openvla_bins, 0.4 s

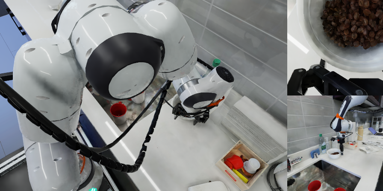R 189 118 869, -20 55 81, 96 29 4, 88. Camera 805, 0 -58 -82

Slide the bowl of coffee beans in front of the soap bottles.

128 128 128 128 128 128 255
